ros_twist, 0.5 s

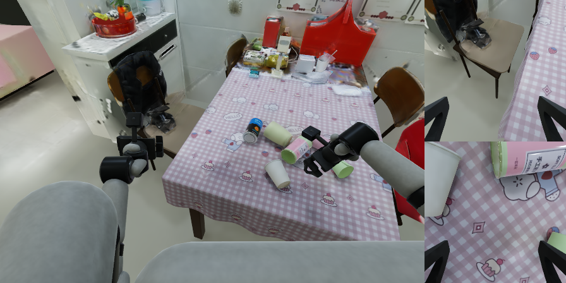R 517 -304 118, 34 6 -94, 54 -83 15, 89. L 557 280 194, 87 1 -50, 0 -100 -1, 89. Base. Camera 62 58 698, 70 0 -72, 0 -100 0

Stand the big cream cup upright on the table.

right_twist: {linear: {x: 0.000, y: 0.000, z: 0.000}, angular: {x: 0.00, y: 0.00, z: 0.00}}
right_gripper: {position: 0.089}
left_twist: {linear: {x: 0.000, y: 0.000, z: 0.000}, angular: {x: 0.00, y: 0.00, z: 0.00}}
left_gripper: {position: 0.089}
cmd_vel: {linear: {x: 0.049, y: -0.008}, angular: {z: 0.048}}
